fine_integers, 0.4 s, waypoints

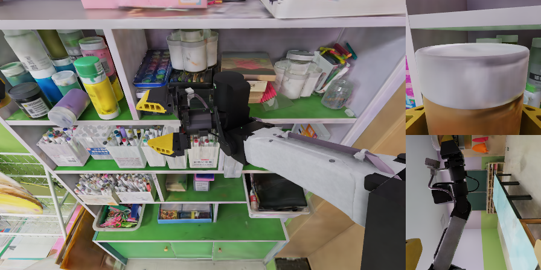R 370 126 362, -9 100 -1, -2 -1 -100, 94. L 436 503 443, 95 27 15, 27 -96 0, 63. Camera 72 8 617, 73 0 -69, 0 -100 -1
37030,12585,36222,-15798,-595,867,9400,43614,50262,44325,-19067,-2693,-22137,6252

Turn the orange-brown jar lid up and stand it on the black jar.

37029,12585,36226,-15797,-596,866,9400,45751,50423,44160,-18975,-2632,-22308,5001
